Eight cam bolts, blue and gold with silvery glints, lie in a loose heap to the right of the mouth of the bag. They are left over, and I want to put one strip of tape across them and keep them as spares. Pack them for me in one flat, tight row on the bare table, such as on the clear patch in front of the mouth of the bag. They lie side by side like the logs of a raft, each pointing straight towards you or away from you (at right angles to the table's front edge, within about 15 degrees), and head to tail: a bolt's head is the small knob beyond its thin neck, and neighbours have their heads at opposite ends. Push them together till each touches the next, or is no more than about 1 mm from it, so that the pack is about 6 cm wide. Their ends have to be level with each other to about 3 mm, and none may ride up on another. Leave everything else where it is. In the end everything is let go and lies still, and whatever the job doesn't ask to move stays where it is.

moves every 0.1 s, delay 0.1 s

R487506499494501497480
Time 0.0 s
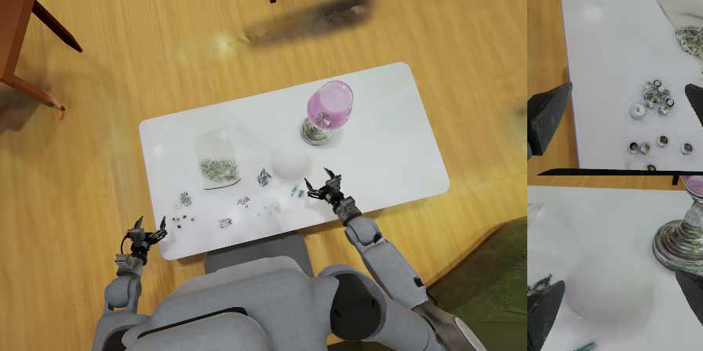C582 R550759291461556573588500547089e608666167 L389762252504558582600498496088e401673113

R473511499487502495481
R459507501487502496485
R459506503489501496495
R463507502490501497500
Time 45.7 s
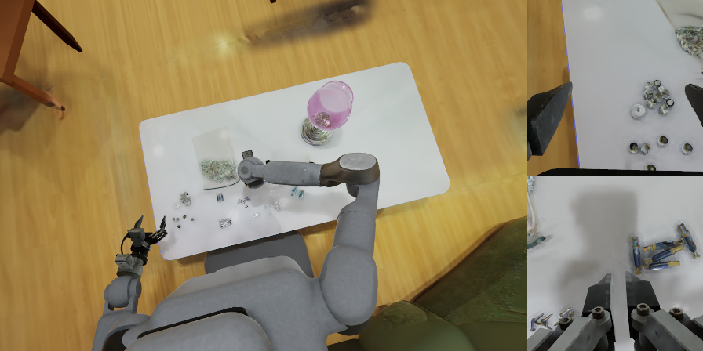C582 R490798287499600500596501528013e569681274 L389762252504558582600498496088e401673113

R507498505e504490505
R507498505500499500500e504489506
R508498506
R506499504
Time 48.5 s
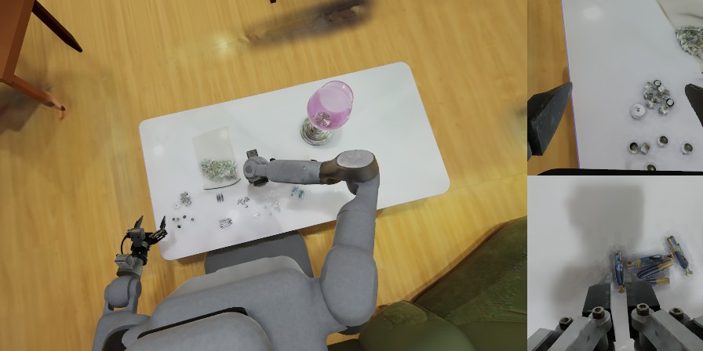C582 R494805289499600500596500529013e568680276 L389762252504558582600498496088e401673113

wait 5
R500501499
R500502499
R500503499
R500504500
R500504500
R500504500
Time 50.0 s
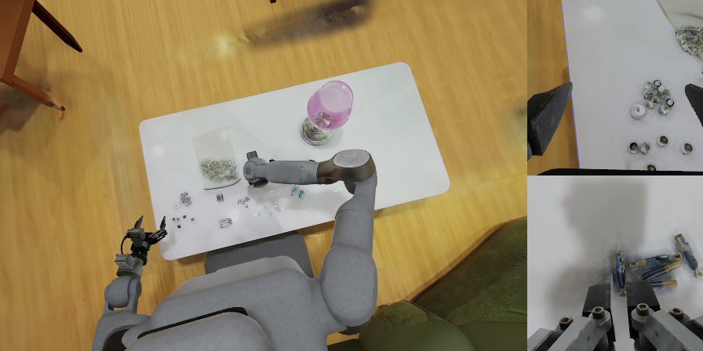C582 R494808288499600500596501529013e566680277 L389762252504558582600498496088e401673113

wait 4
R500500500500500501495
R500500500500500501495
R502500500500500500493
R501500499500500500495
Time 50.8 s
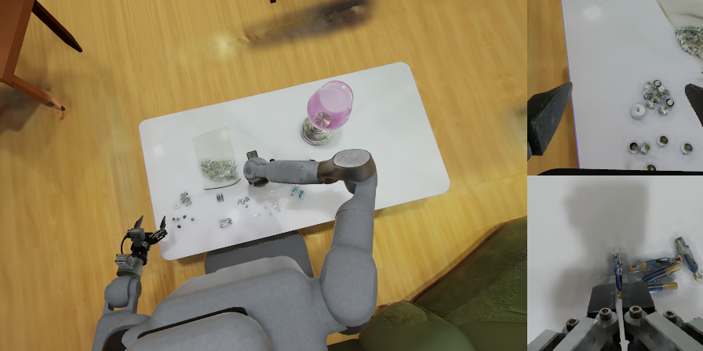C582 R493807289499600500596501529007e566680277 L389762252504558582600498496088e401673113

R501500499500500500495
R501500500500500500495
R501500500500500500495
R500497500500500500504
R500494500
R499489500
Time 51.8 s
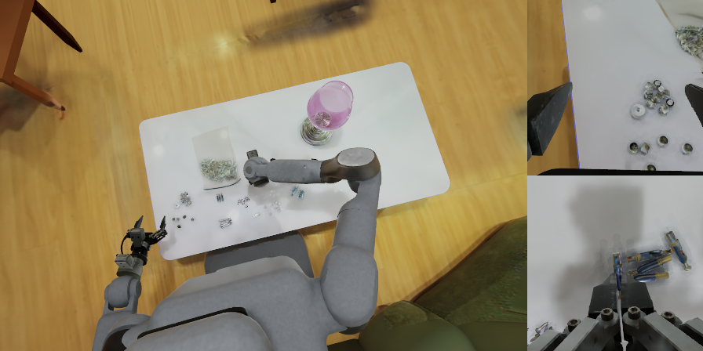C582 R494803288499600500596501529007e568678277 L389762252504558582600498496088e401673113

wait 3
R486495495
R474491488500501500500
R473492488
R473495488
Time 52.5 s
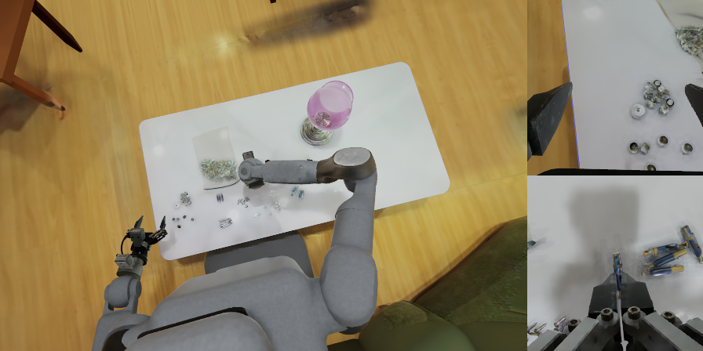C582 R489801286499600500596501527007e565679278 L389762252504558582600498496088e401673113

R471497487500501500500
R463497482
R464500481500501500500e475519494
R465502482e474520491
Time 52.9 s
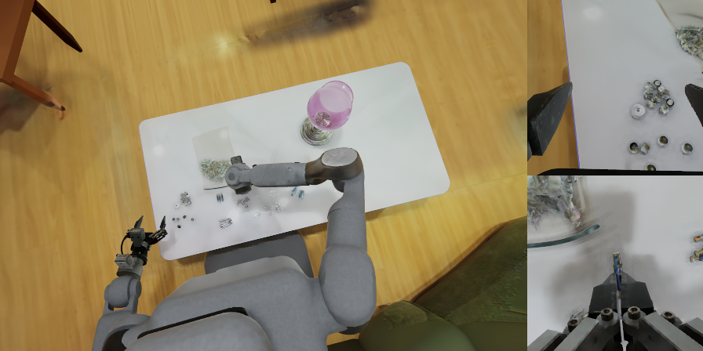C582 R477799281499600501596500526007e557682278 L389762252504558582600498496088e401673113

R463503480499501501500
R467504484499501501500
R473505486
R479506489500501500500
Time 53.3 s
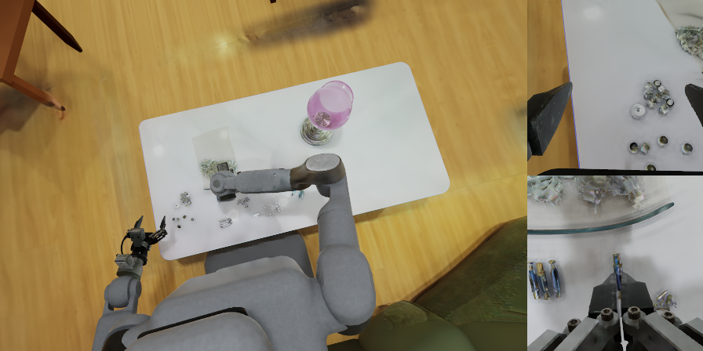C582 R464800275499600500597501525007e547688276 L389762252504558582600498496088e401673113

R485504492
R488505493
R489505495500501500500
R490505494
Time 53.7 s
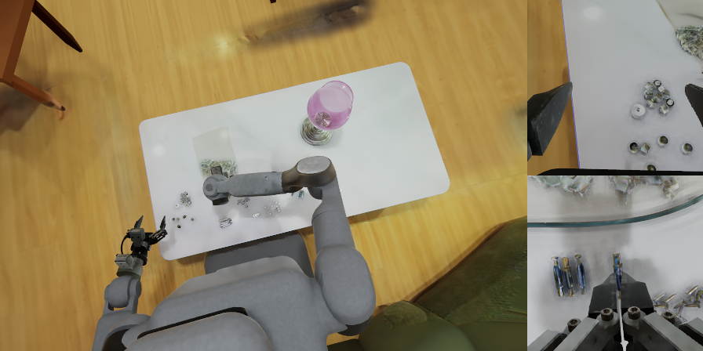C582 R458802273499600500597501524007e541690274 L389762252504558582600498496088e401673113

R492504495
R494503496
R494504497
R494505496500501500500
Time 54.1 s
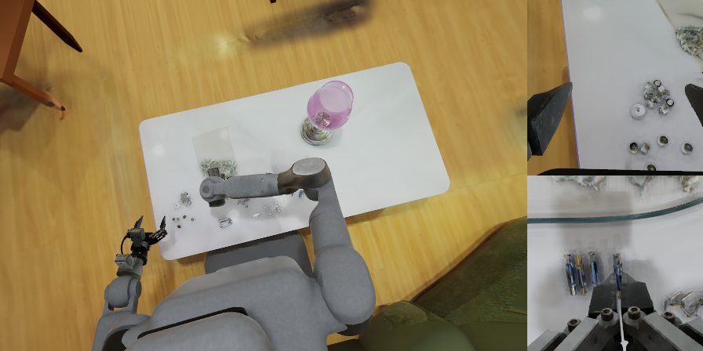C582 R455803271499600500597501523007e538692273 L389762252504558582600498496088e401673113

R495504496
R496503497
R497503498
R498502498
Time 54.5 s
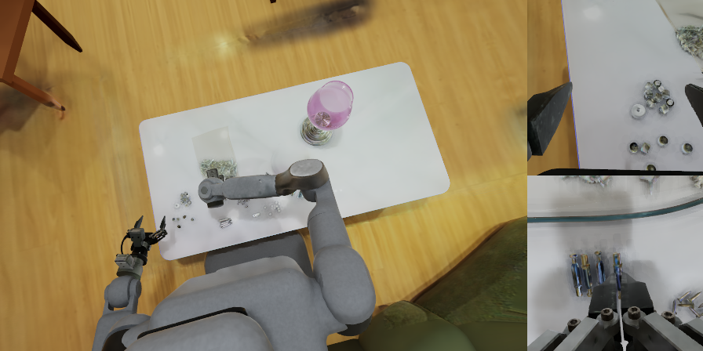C582 R454804271499600500598501522007e537692273 L389762252504558582600498496088e401673113

R498502498
R499501498
R499501498
R499501498
R499501498
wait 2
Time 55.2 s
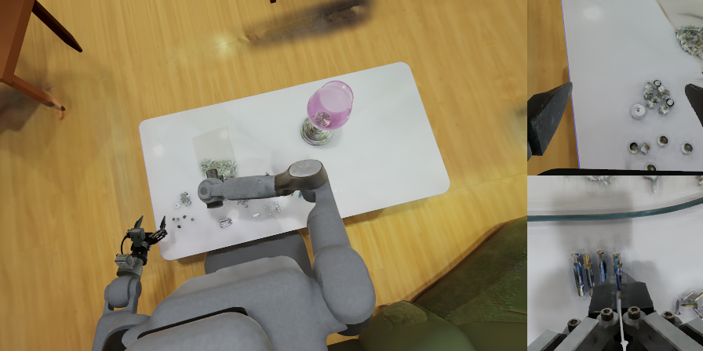C582 R453805270499600500598501522007e536693272 L389762252504558582600498496088e401673113

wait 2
R499503500
R499505500
R499506499
R499505499
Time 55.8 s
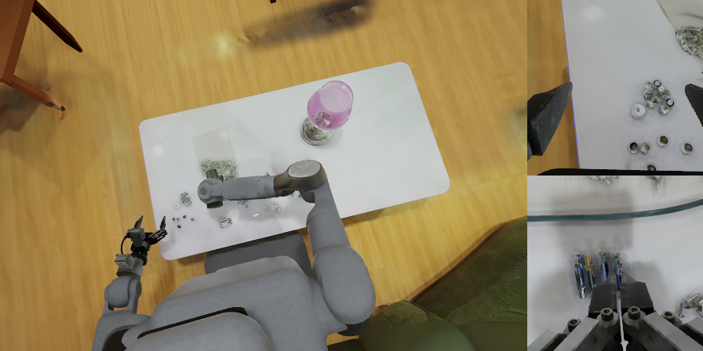C582 R453806270498600500598501522007e535693272 L389762252504558582600498496088e401673113

R498503499
R497502499
R498501500
hold
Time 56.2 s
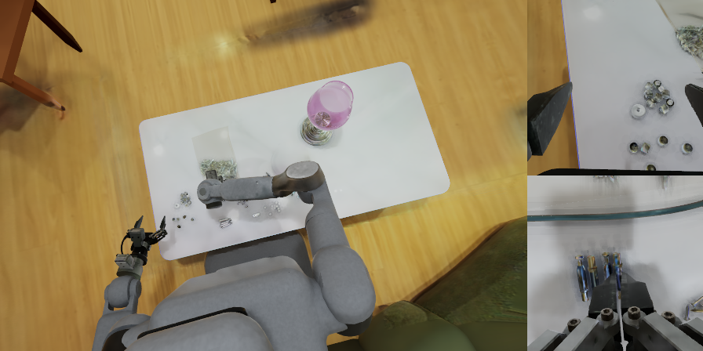C582 R452807270499600500598501522007e534694271 L389762252504558582600498496088e401673113

hold
hold
R500500500500500500514
R500500500500500500505
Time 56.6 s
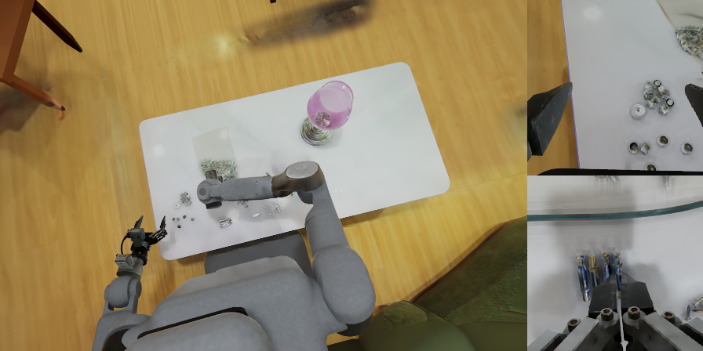C582 R452807270499600500597501522007e534694271 L389762252504558582600498496088e401673113

hold
hold
hold
hold
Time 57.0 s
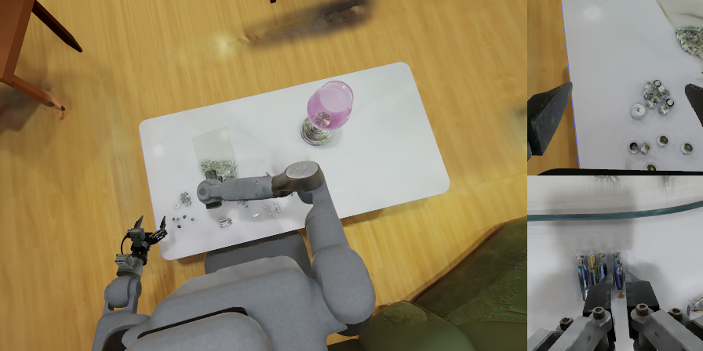C582 R452807270499600500597501522012e534694271 L389762252504558582600498496088e401673113

hold
R500496500
R501492500
R501486501
R502482503
R508486505500492500500
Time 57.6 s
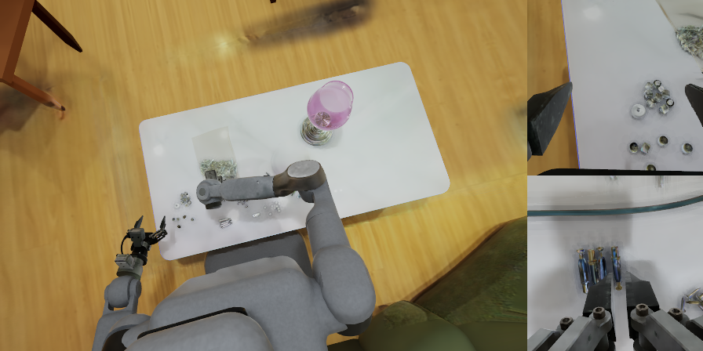C582 R453804269499600500597501522012e536692273 L389762252504558582600498496088e401673113

R515492507500484500500
R523496511501481500500
R526496512501480500500
R527496512500480499500
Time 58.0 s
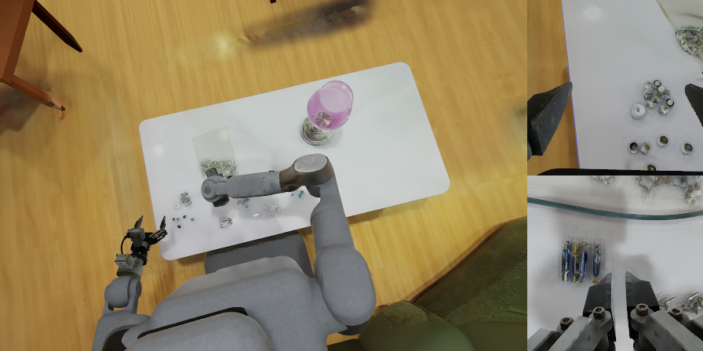C582 R459801272498600500590502544012e541688276 L389762252504558582600498496088e401673113

R527496512500481499500
R526496512501481500500
R528497511501481500500
R528497510500480499500e510470517
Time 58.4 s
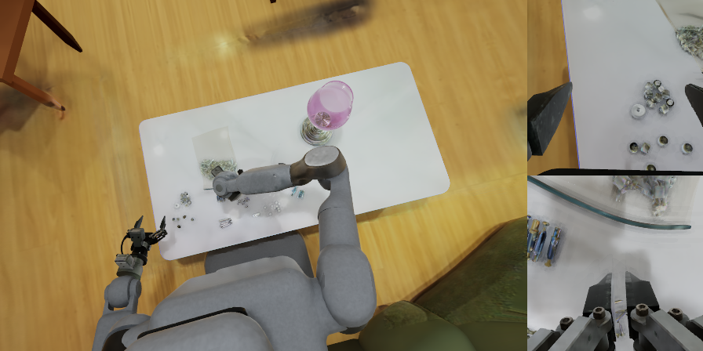C582 R469800276499600500573501568012e548681281 L389762252504558582600498496088e401673113

R528498511500480499500e506466518
R528497515501480499500
R530497513501481499500
R528497511501481500500
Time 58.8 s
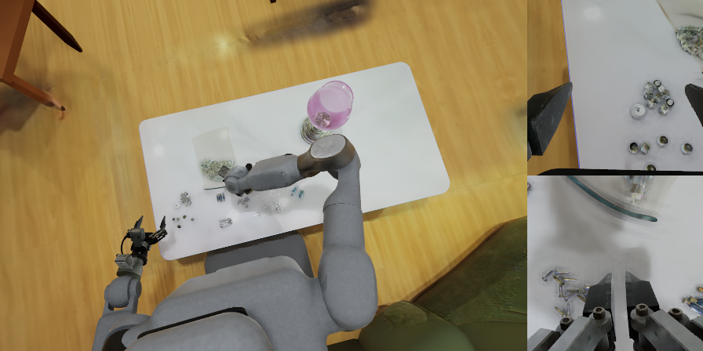C582 R479799280499600499551502586012e551670286 L389762252504558582600498496088e401673113

R529497512501480499500e497463514
R530498511500480499500e495464513
R529497513501480499500
R527497511501481499500
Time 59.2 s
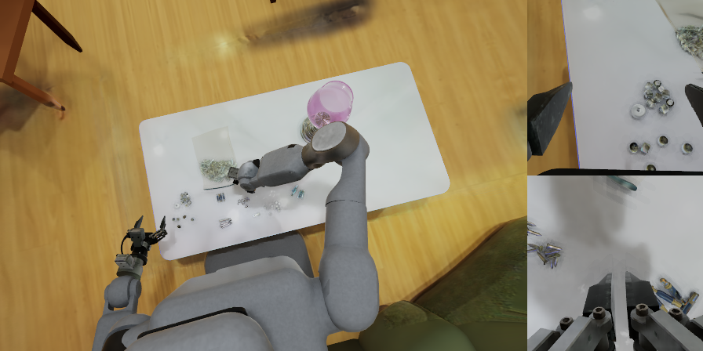C582 R489799284498600499523502597012e550657291 L389762252504558582600498496088e401673113

R524497509500484499500e490471508
R519497507500489499500e484473507
R515497508501489499500
R512497505501489500500
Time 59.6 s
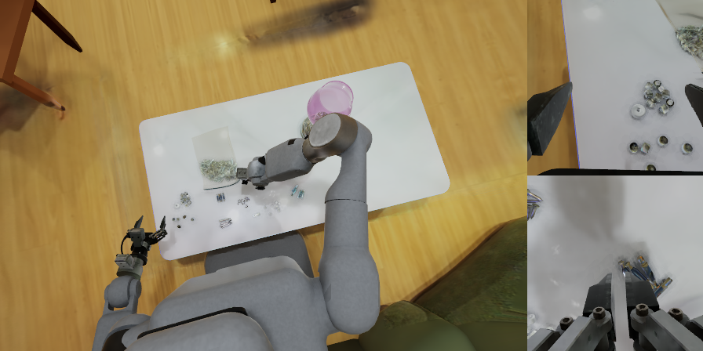C582 R497798287499600499502501600012e547647294 L389762252504558582600498496088e401673113

R511498504500490500500e485483503
R509498502500492499500e482483503
R508498505501494499500
R506498503500492500500
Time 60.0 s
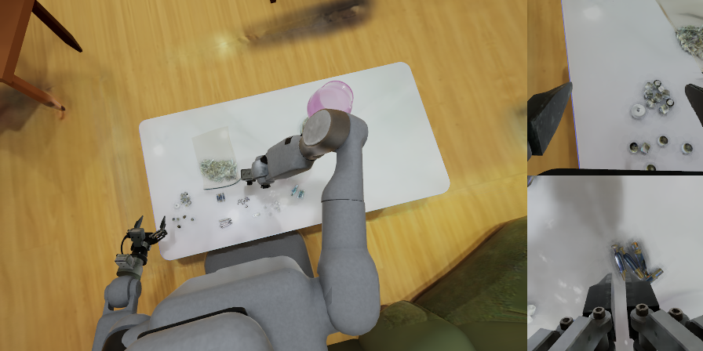C582 R501798288500600499490501599012e543642295 L389762252504558582600498496088e401673113

R507498502500488500500
R505498502500491500500
R504499500500493500500
R502499500500492500500e491494501
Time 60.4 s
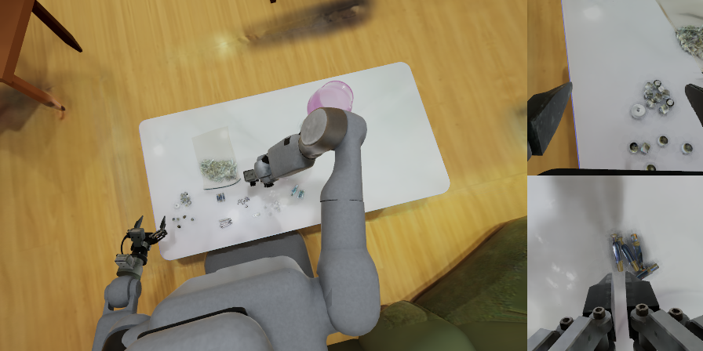C582 R503797289500600499477501597012e541639295 L389762252504558582600498496088e401673113

R501499499500495500500e493495500
hold
hold
hold
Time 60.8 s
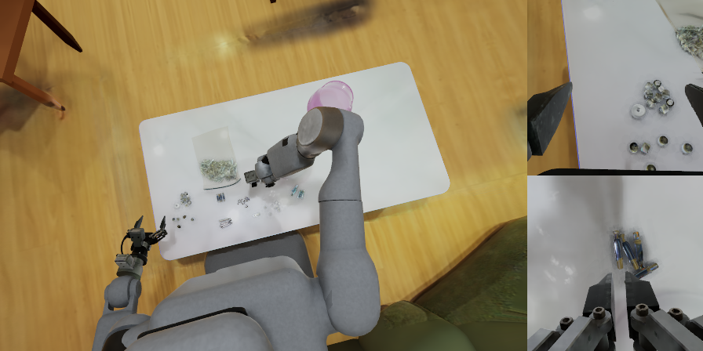C582 R504797289500600499471501596012e539638295 L389762252504558582600498496088e401673113

hold
R499505500
R500511500
R501513500
R501509500
R500507500
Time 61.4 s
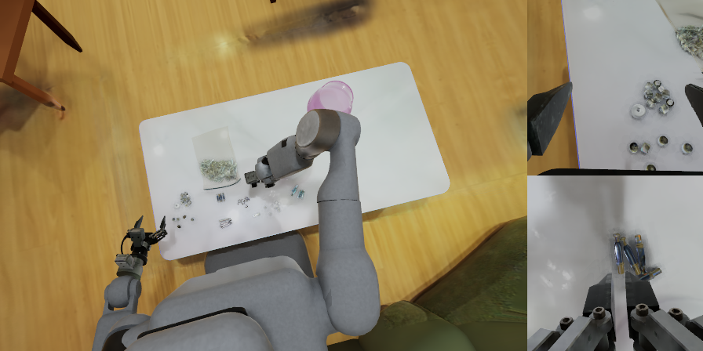C582 R504800289500600499471501596012e538641295 L389762252504558582600498496088e401673113

R500508500
R500509500e504511499
R501508500e505511499
R501508500
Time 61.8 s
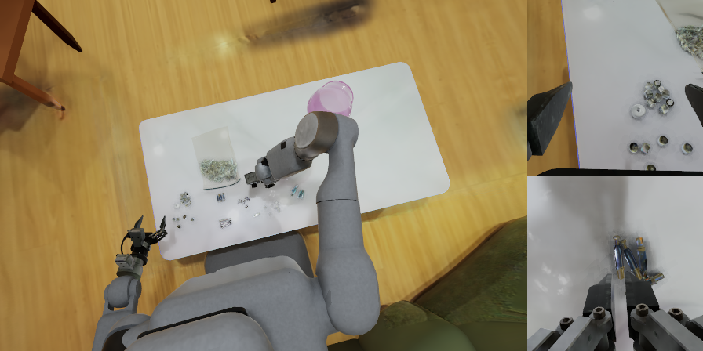C582 R504803289500600499471500596012e538644295 L389762252504558582600498496088e401673113

R501505500
R500502500
hold
hold
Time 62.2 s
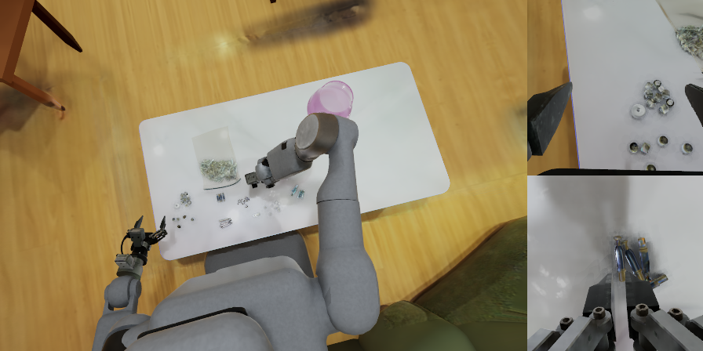C582 R504805289500600499471501596012e539646295 L389762252504558582600498496088e401673113

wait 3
R501502500
R501503500
R501503500
R500503500
R500504500
R500504500
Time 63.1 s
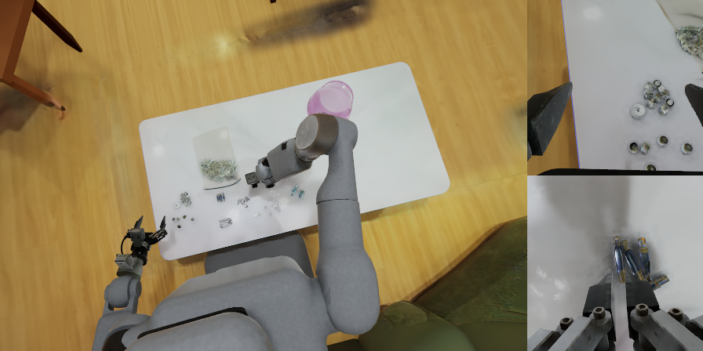C582 R504806290500600499472501596012e539647295 L389762252504558582600498496088e401673113

R499504499
R499503499
R499502499500499500495
R499500500500499500495e504503500
